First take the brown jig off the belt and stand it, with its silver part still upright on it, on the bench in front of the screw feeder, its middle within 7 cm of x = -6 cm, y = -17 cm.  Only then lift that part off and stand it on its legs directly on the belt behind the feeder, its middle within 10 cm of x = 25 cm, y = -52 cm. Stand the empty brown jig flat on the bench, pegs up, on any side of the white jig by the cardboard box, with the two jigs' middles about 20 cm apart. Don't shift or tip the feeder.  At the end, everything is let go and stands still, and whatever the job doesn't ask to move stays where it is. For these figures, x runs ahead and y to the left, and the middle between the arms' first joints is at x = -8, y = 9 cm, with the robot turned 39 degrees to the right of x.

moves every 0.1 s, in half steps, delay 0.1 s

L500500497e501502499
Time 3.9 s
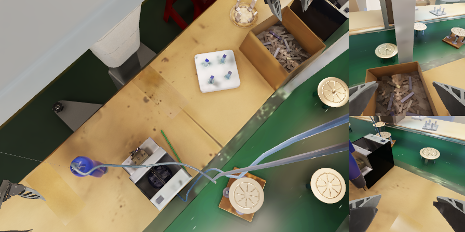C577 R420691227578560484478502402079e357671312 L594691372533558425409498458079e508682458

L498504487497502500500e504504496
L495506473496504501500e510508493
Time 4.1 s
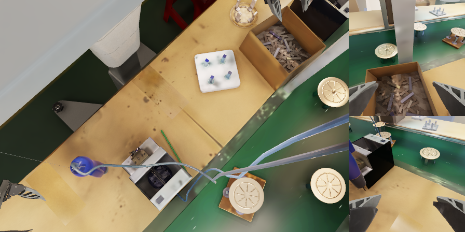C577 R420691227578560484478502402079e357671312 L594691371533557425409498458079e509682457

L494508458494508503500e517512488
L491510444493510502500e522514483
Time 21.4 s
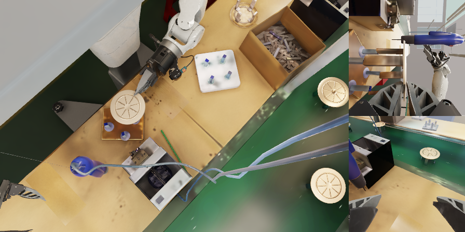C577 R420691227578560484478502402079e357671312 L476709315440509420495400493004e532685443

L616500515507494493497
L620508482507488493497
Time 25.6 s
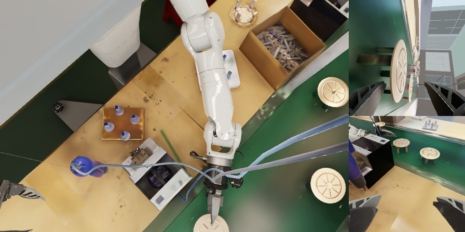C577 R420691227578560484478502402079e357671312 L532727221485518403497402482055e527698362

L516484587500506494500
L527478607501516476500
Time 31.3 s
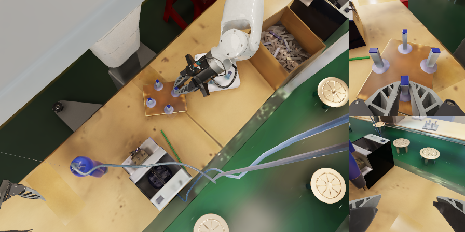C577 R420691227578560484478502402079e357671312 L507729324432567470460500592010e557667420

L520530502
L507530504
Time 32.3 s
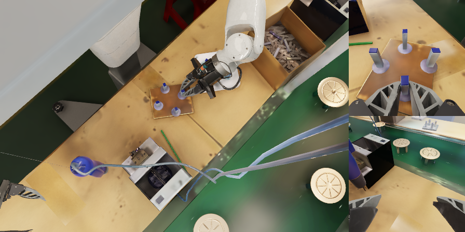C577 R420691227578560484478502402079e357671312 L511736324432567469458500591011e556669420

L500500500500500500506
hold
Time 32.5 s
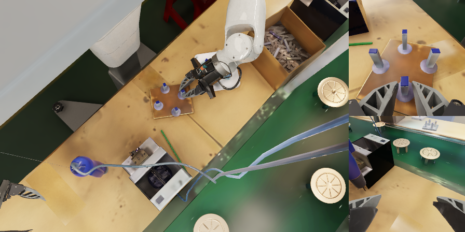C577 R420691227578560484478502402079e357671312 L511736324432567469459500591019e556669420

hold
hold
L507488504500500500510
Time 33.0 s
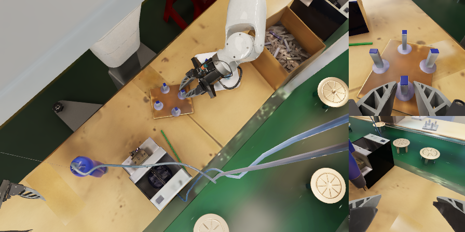C577 R420691227578560484478502402079e357671312 L512735324432567469458500591025e556668421

L530426512500500500520
L526424508499500499520
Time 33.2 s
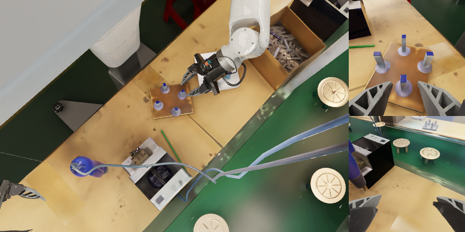C577 R420691227578560484478502402079e357671312 L514729326432566470459499591041e557666423

L517432505499500499511
L510454504500500497509
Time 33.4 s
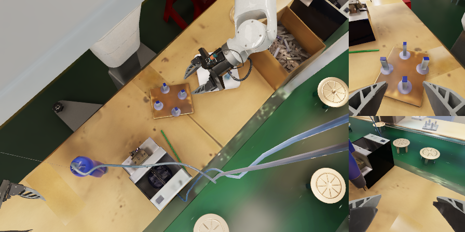C577 R420691227578560484478502402079e357671312 L517721327432566469458500591053e557663425

L507470501
L501486501
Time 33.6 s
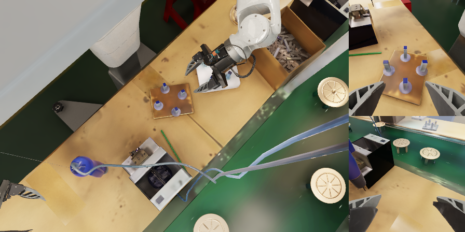C577 R420691227578560484478502402079e357671312 L518717327433567469458500591058e557661425

L501494501
hold
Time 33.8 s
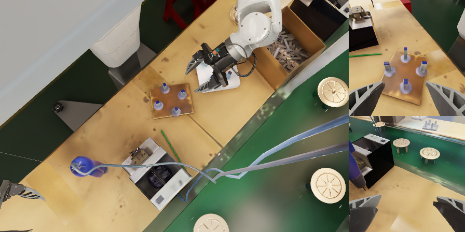C577 R420691227578560484478502402079e357671312 L518716327433567469458500591059e557661426

hold
hold
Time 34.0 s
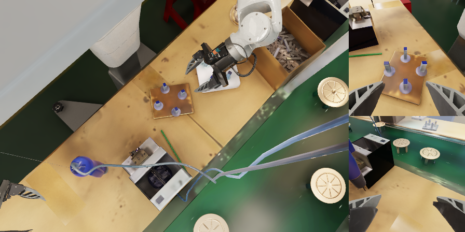C577 R420691227578560484478502402079e357671312 L518716327433567469458500591059e557661426

hold
hold
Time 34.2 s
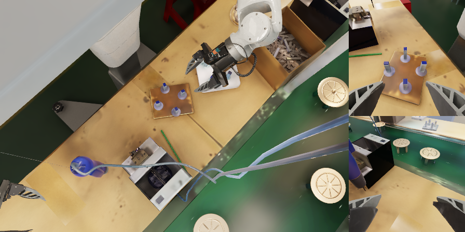C577 R420691227578560484478502402079e357671312 L518716327433567469458500591059e557661426

hold
hold
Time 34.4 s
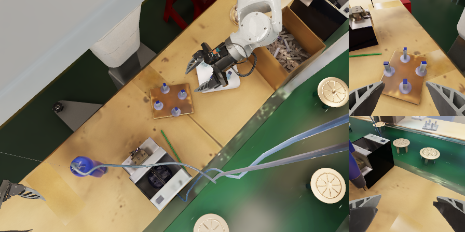C577 R420691227578560484478502402079e357671312 L518716327433567469458500591059e557661426

hold
hold
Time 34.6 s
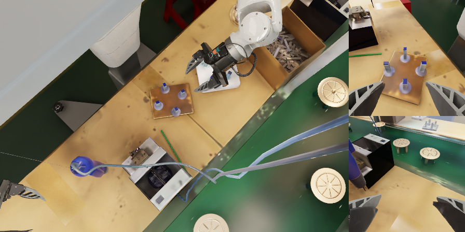C577 R420691227578560484478502402079e357671312 L518716327433567469458500591059e557661426

hold
hold
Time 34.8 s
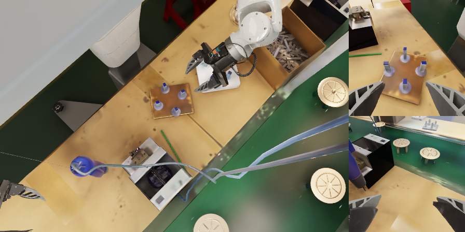C577 R420691227578560484478502402079e357671312 L518716327433567469458500591059e557661426

hold
hold
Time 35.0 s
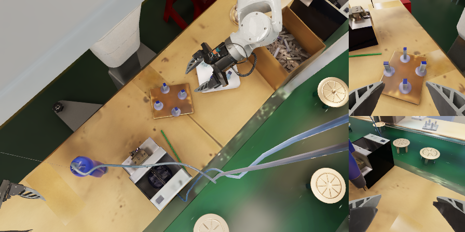C577 R420691227578560484478502402079e357671312 L518716327433567469458500591059e557661426

done
